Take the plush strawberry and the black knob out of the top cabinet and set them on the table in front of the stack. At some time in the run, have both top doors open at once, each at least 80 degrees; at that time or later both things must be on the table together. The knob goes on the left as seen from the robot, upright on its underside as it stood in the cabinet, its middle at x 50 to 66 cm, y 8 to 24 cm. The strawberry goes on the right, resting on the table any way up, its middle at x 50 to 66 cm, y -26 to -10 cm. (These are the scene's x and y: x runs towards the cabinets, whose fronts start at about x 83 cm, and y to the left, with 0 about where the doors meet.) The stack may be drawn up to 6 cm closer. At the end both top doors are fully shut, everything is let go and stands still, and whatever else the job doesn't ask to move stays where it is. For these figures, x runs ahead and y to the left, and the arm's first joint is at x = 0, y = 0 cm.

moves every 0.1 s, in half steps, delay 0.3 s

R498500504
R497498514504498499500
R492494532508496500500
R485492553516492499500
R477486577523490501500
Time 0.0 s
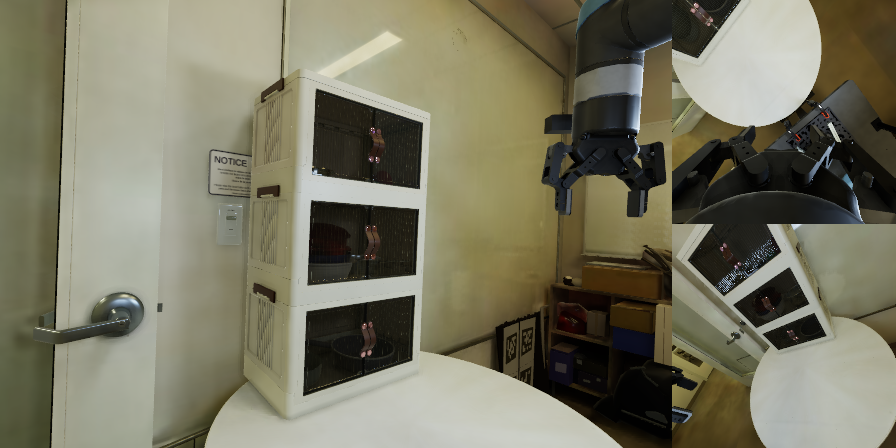C500 R597498367501600502599499486085

R469482598530486499500
R462476619537484501500
R453468636542482501500
R443462651548480501500
R433454661552480500500
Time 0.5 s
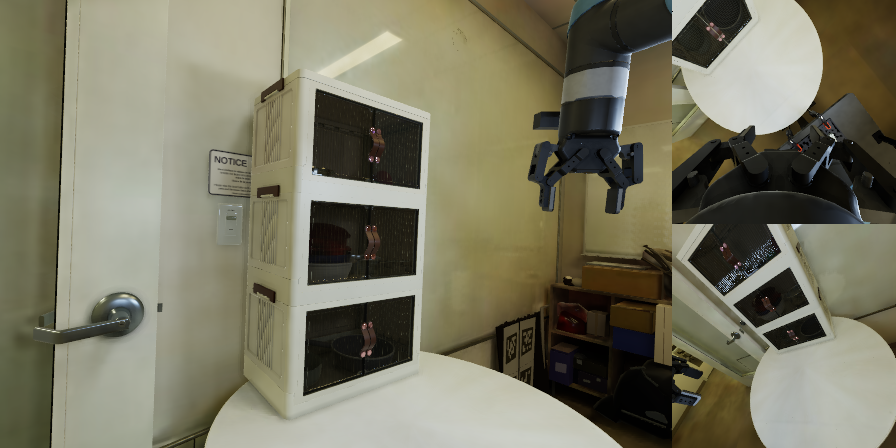C500 R595496374501600510599500489085

R424446667557478501500
R415438669561478500500
R408432668565478502500
R401426663566478503500
R395420656569478503500
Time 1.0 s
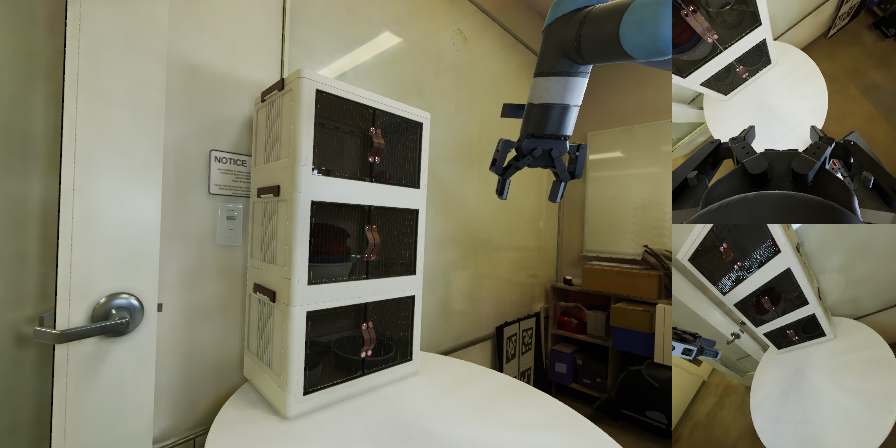C500 R586490398498593536600502500085

R391416646571480504500
R388414632569480506500
R387414616571482507500
R389414601569484509500
R392418584568486510500
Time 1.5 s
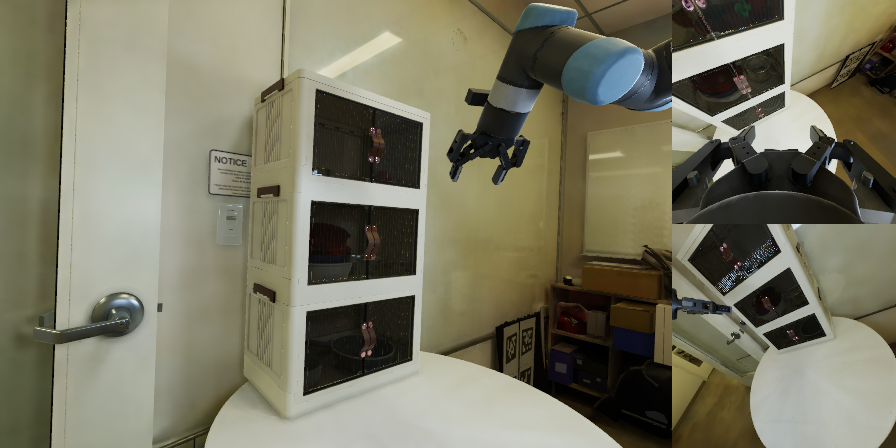C500 R572478423491575566599502512085

R397422568565488510500
R403426551563488511500
R409432537561490511500
R417440524558492511500
R426448512552494511500
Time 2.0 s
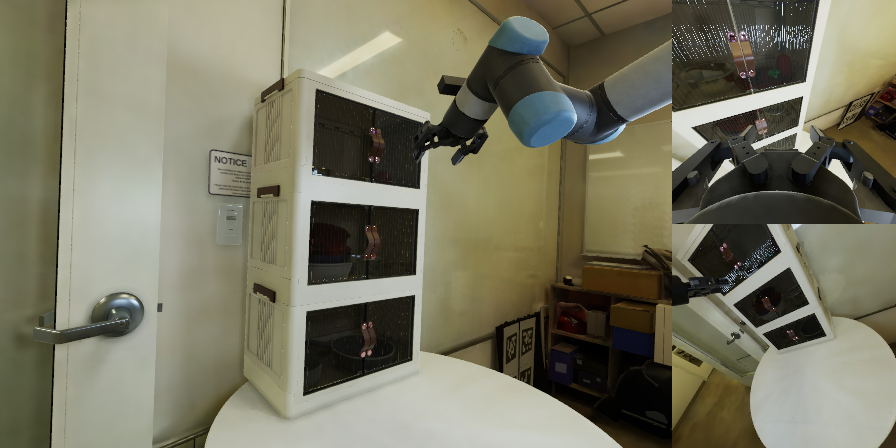C500 R555465438482546587598500521085

R435456504548494512500
R444464496542496512500
R454472492537496509500
R462478489531498509500
R471486489524498508500
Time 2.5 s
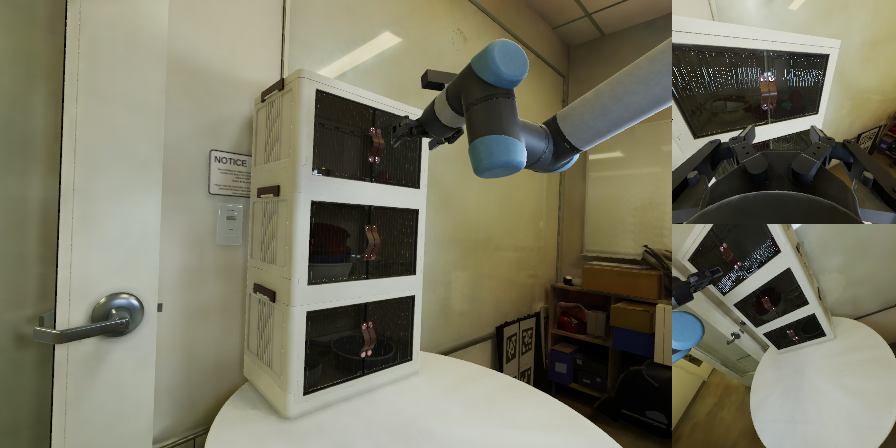C500 R544455442476518595597499525085

R479492492517498506500
R485496495510498502500
R490500498
R493502498
R496504498
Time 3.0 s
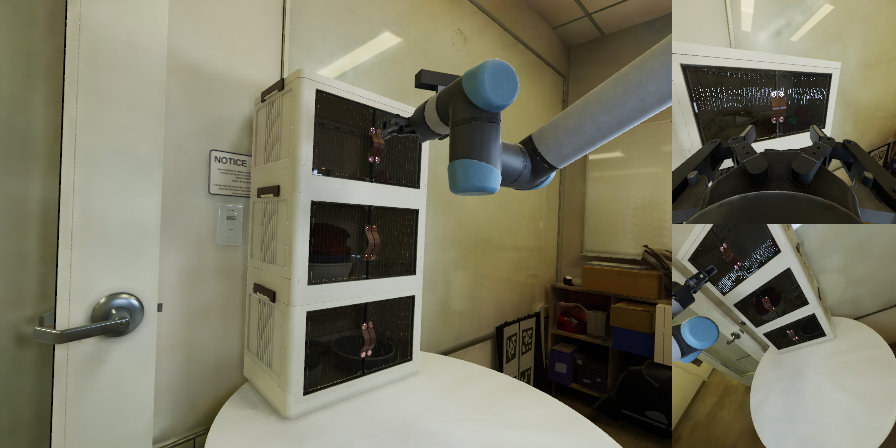C500 R539452441474502597597500526085

R496506498
R497506500
R497506500
R499504501
hold
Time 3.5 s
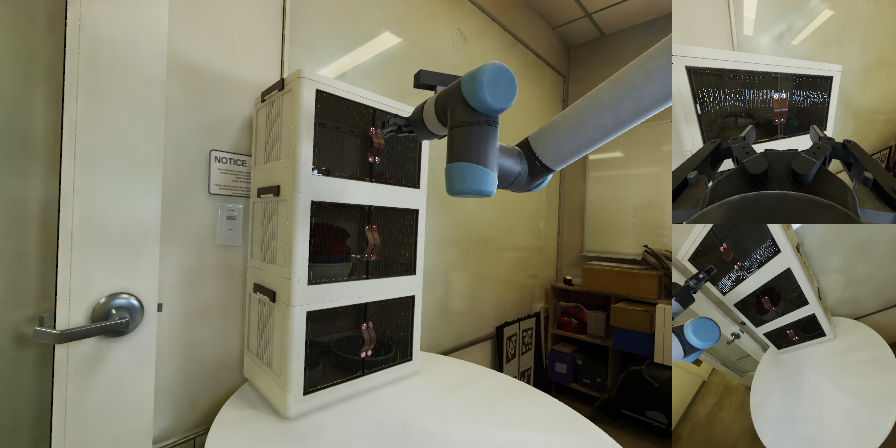C500 R538451440474500596596500526085

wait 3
R500498508499504501500
R498494532500512500500
R494488564501526501500
R489484593501540501500
R485482611501550501500
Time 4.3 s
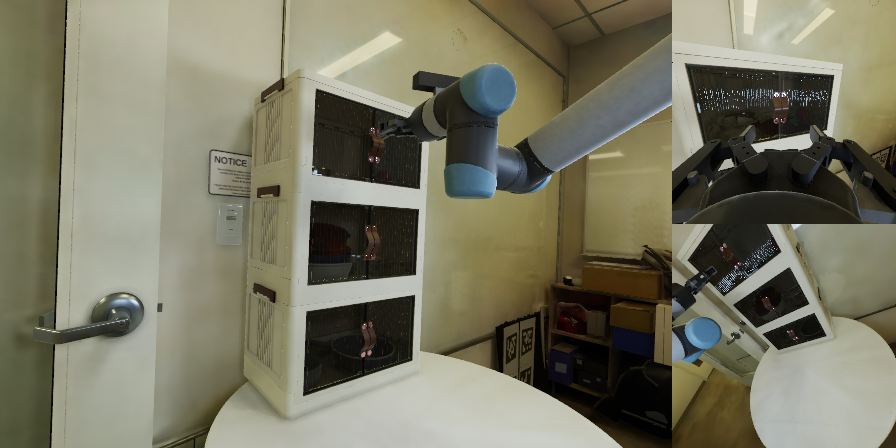C500 R537452441474500597597499526085

R482486614500558500500
R481490604500558500500
R483496583500554500500
R486500558500542500500
R492500535500528500500
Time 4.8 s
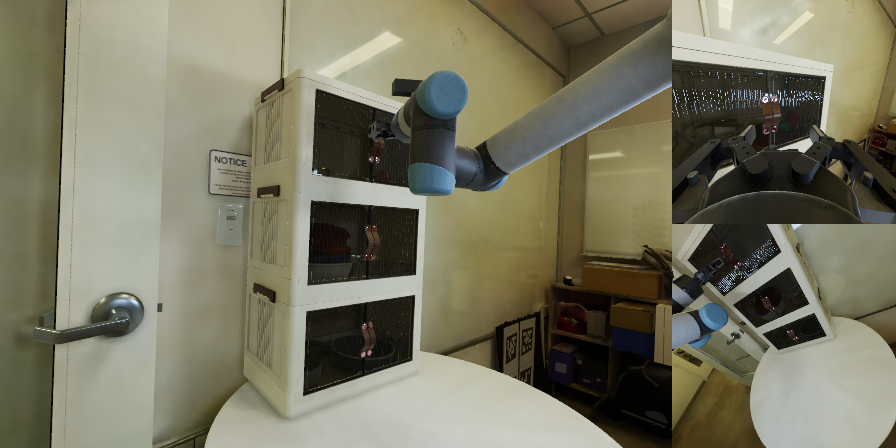C500 R536450454494500600600500506085

R495500518500518500500
R497500508500510500500
R498500504
hold
hold
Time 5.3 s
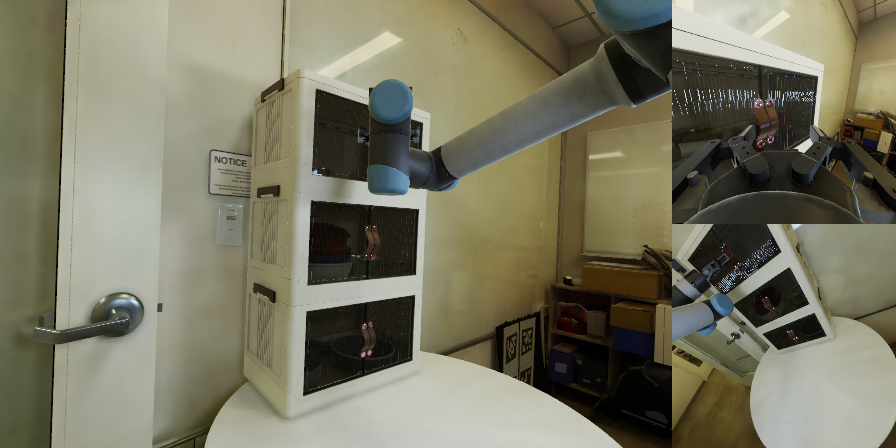C500 R534450463514500599599500486085

hold
hold
hold
hold
R499500501
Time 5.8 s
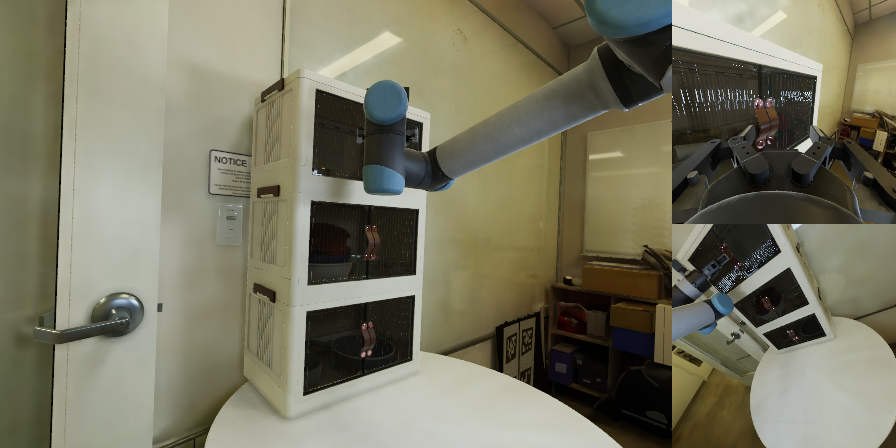C500 R533450463516500599599500484085

R497500503
R497500503
R497500506
R496500507
R496500507
R496500507
R496500507
R496500507
R496500507
R496500507
R496500507
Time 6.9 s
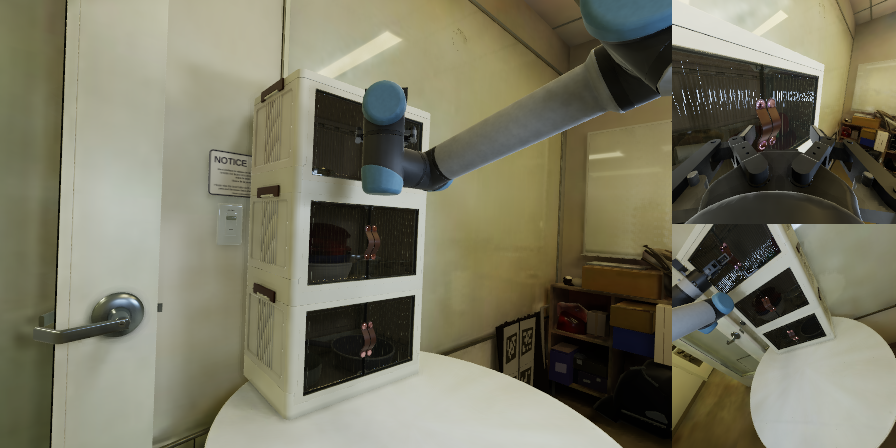C500 R533450464516500599599500484085

R496500507
R494500508
R494500508
R500500500
R500500500
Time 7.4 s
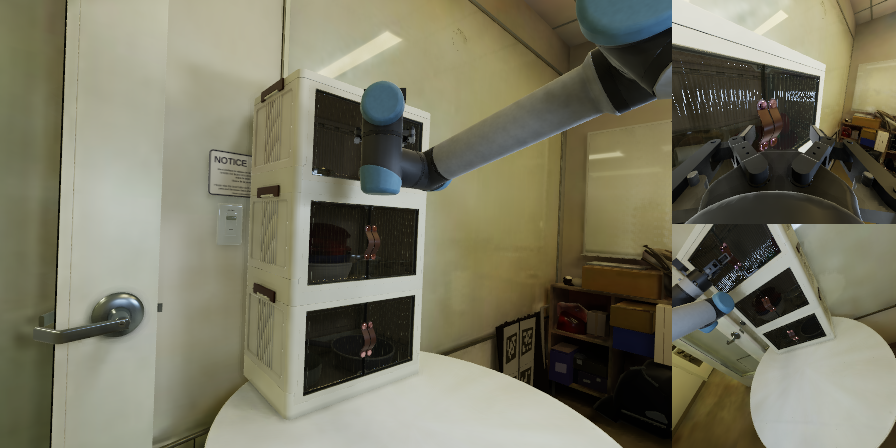C500 R532450465516500599599500484085

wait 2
R513498505
R522496509
R525496512
R527494513
R527494513
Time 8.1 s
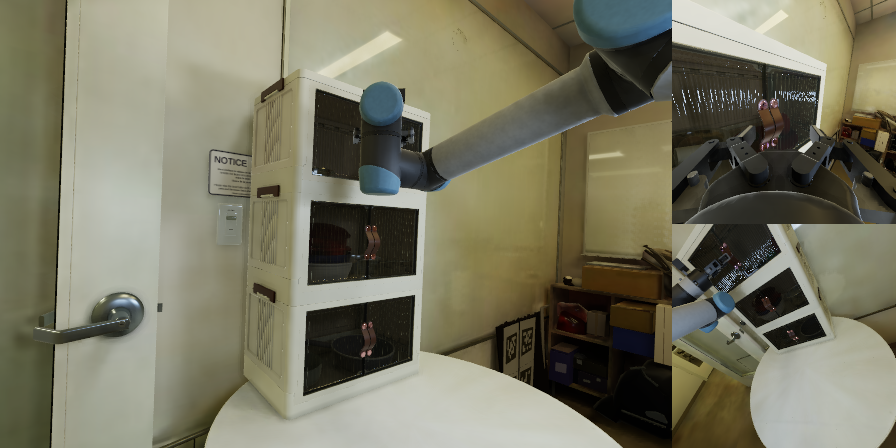C500 R532450465516500599599500484085

R522494506501502501500
R521494499
R523494486501506501500
R525494474501510501500
R526494464501512501500
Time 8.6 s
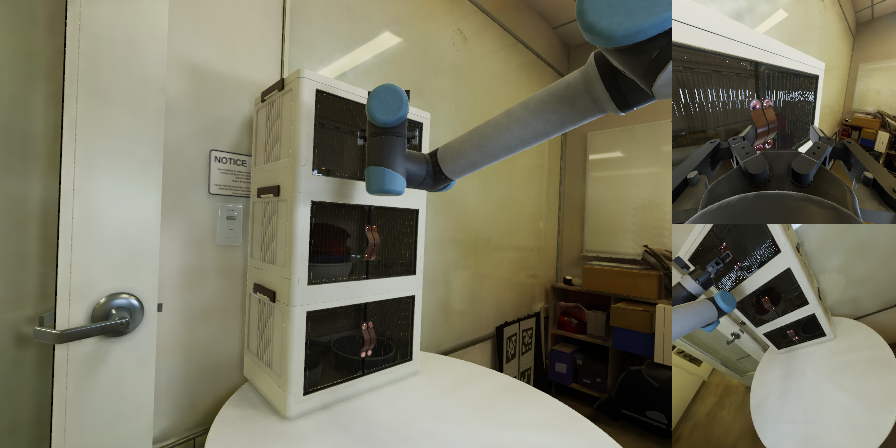C500 R535450467516500599599499484085

R523494469501512501500
R522494465500512500500
R521494464500512500500
R521494458500514500500
R519494454500514500500
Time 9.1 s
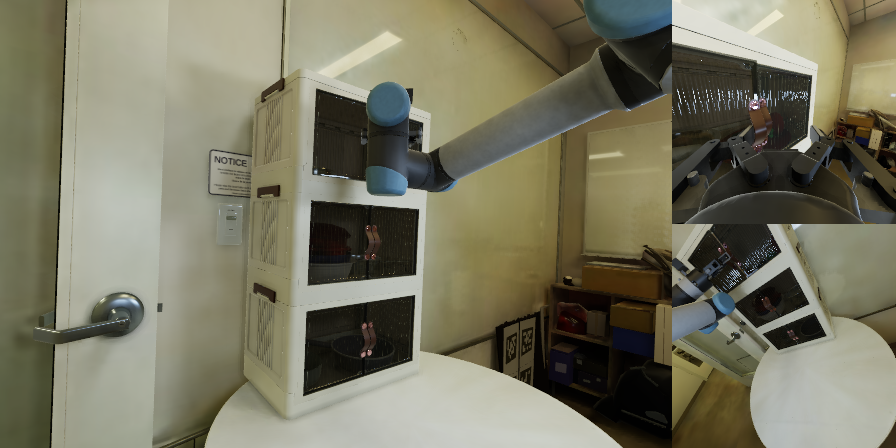C500 R537450464519500598598500481085

R520494451501514501500
R520494451501514501500
R517494459501512501500
R514494459501510501500
R512492458500510500500
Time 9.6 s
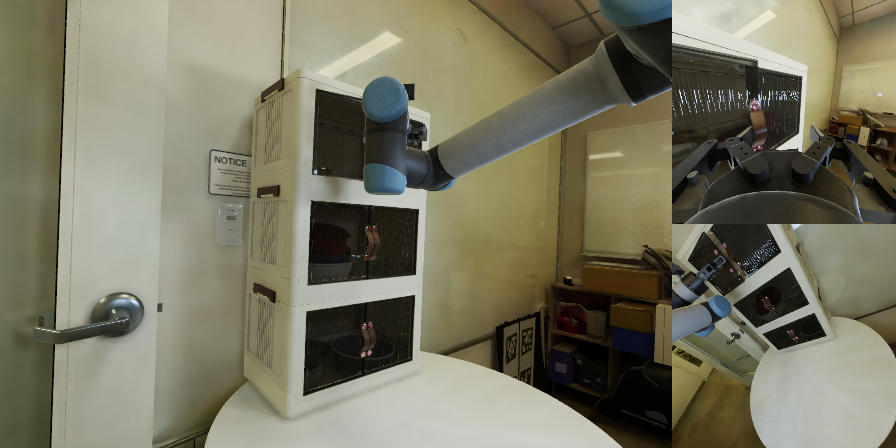C500 R539450458525500597597499475085

R511492454500510500500
R511492451500512500500
R510492449501512501500
R508492448501512501500
R508492454501510501500
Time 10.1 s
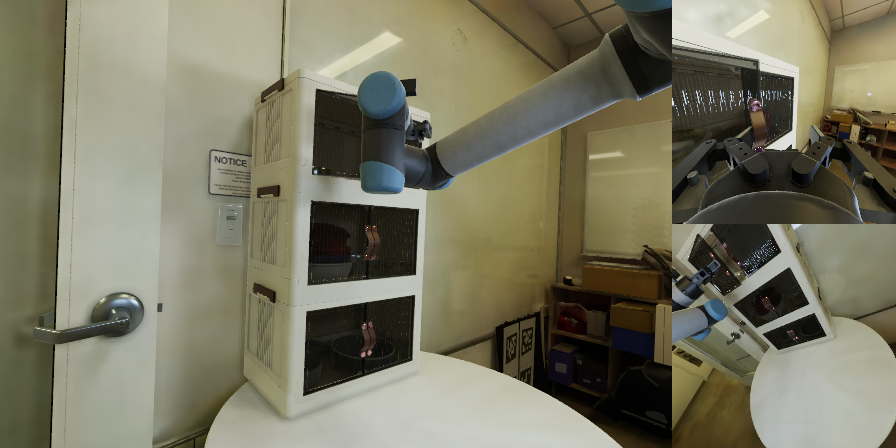C500 R541450452531500595595500469085

R505492453501508501500
R504492452
R501492449
R500492448
R498492446
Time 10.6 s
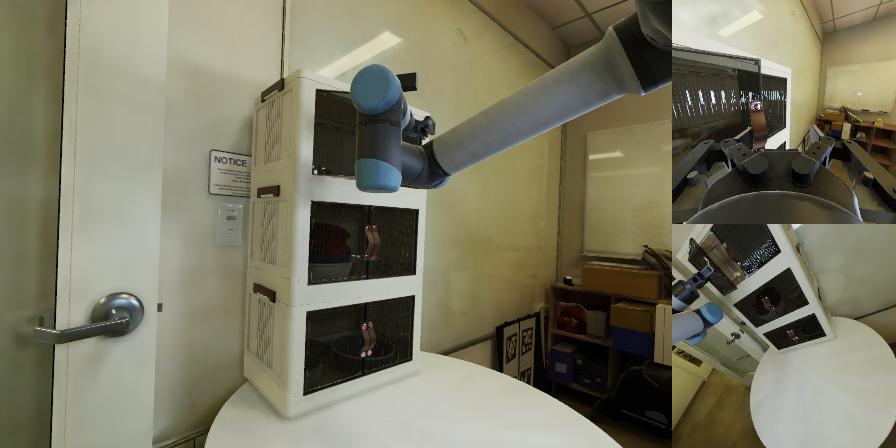C500 R542450445536500593593500464085

R498492446501502501500
R500492456
R488494464501488501500
R477494473500474500500
R475494480500470500500
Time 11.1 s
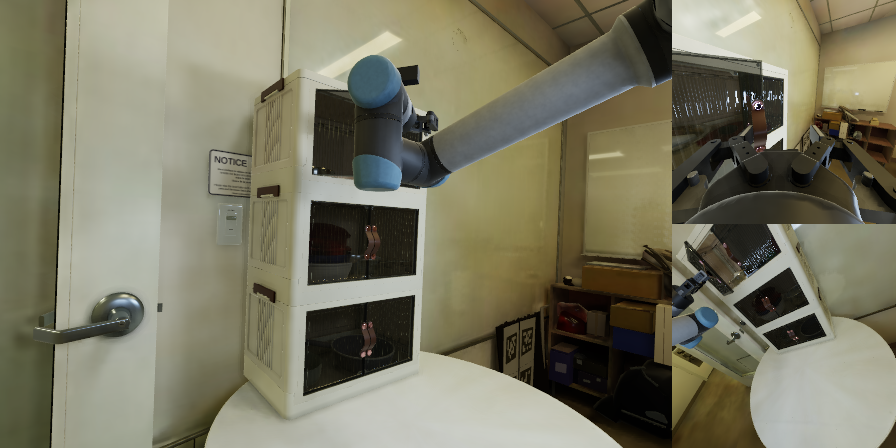C500 R541450438537500593593500463085

R470494492500456500500
R470494504501448501500
R471494513501440501500
R471494519501436501500
R471494522501432501500
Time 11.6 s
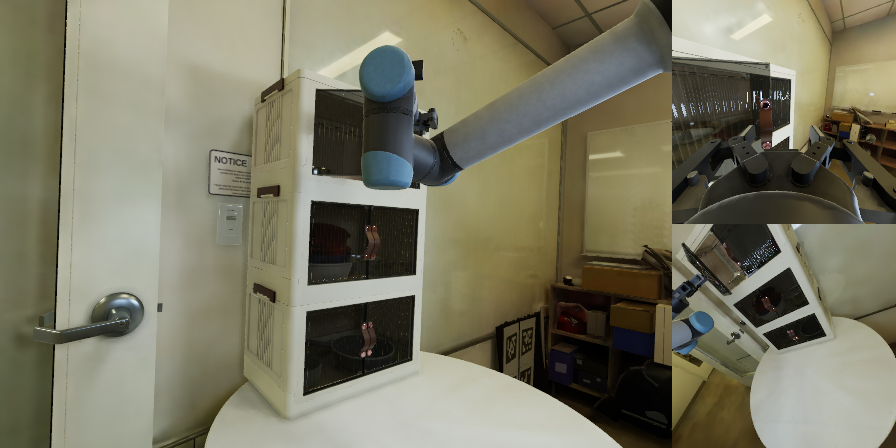C500 R538450434525500597597499475085

R470494523500432500500
R470494523500430500500
R471494525500430500500
R473494523501430501500
R473494523501430501500
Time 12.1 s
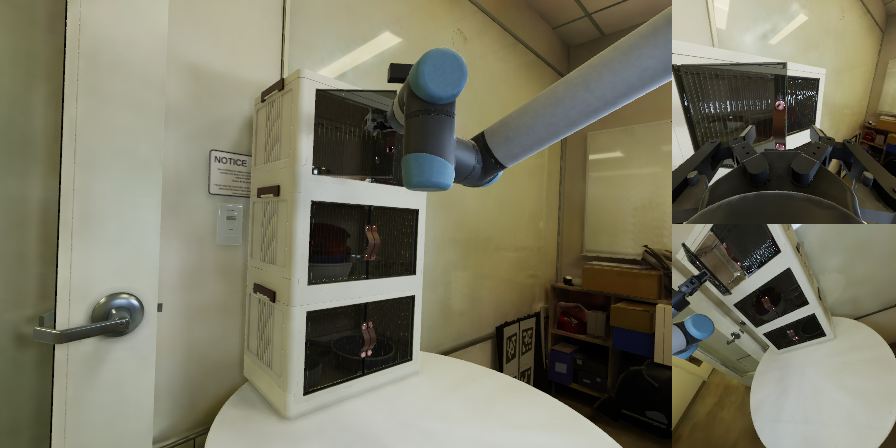C500 R533450438492500600600500508085

R473494521501430501500
R473494521501432501500
R474494519501432501500
R475494521500432500500
R482494504500448500500
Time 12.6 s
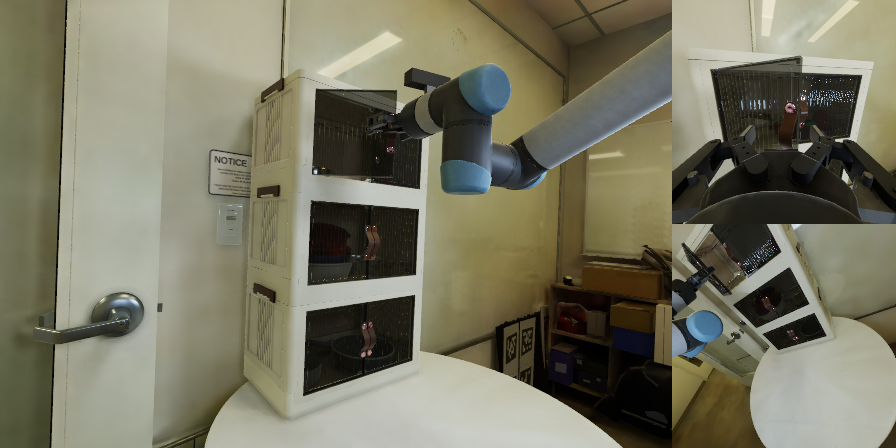C500 R527450442456500590590500544085

R489496488500464500500
R495498472500480500500
R498498463500490500500
R500498456
R501496455
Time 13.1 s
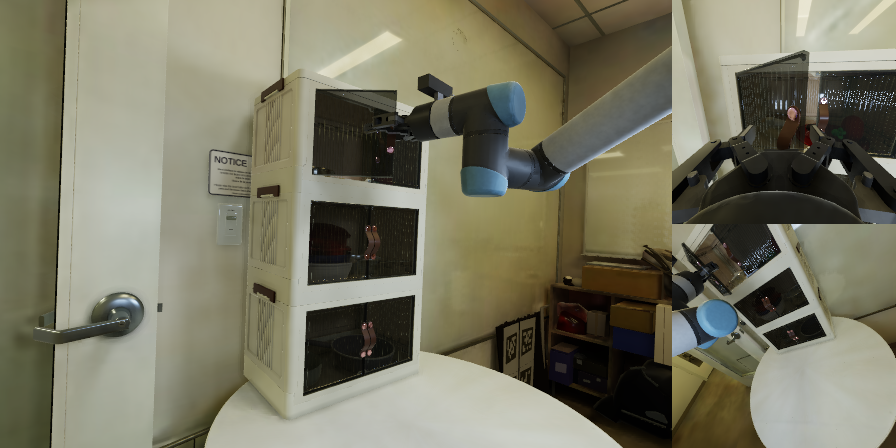C500 R524449443431500573573500569085

R501496455
R498494458
R497494462
R494494464
R494494467
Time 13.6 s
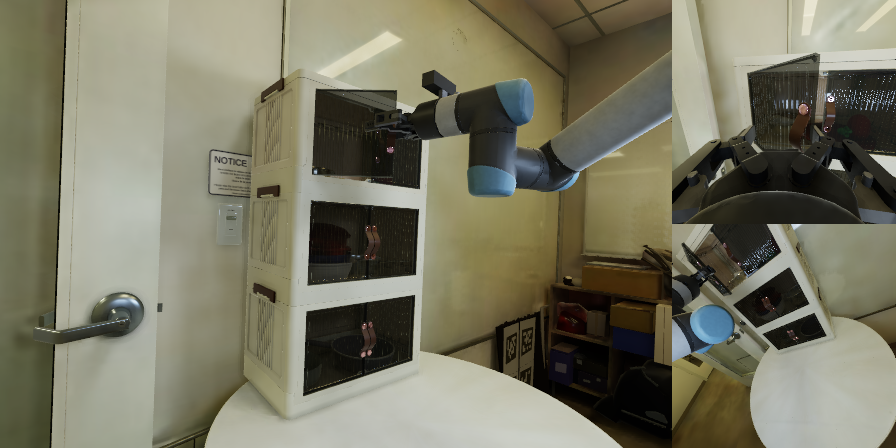C500 R523450438429501571571501571085

R494494470
R494496473
R495496474
R495496477
R496494479
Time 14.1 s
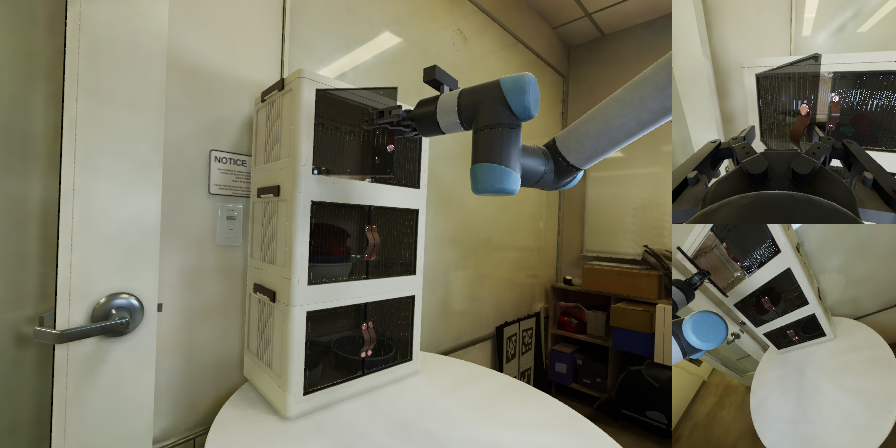C500 R522450432429501571571501571085

R496494482
R496494482
R496494484
R498494486
R498494486
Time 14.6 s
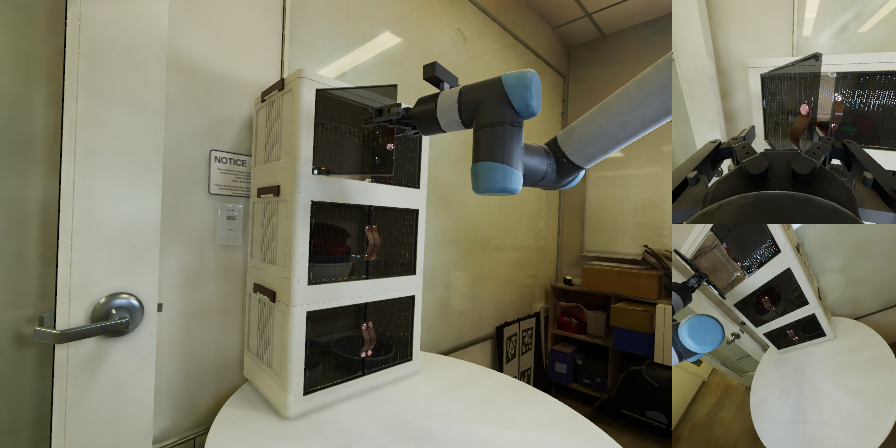C500 R521450429429501571571501571085

R499496487
R499496487
R497496489
R499494490
R499494490
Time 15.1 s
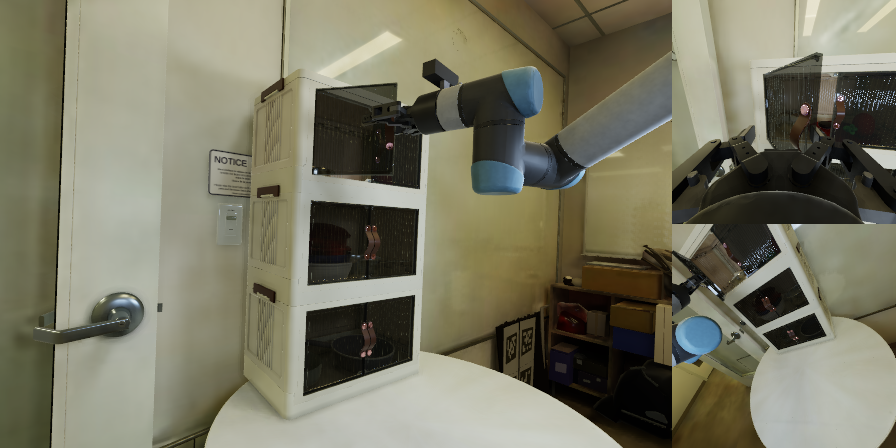C500 R521450428429501571571501571085

R499494490
R499494490
R499496490
R500496489
R500496489
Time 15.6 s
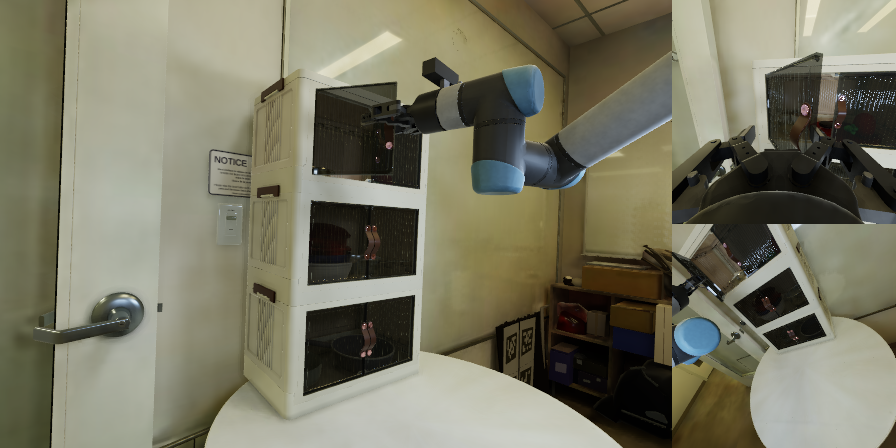C500 R520450426429501571571501571085

R500496492
R499494493
R500494494
R502494496
R502494496
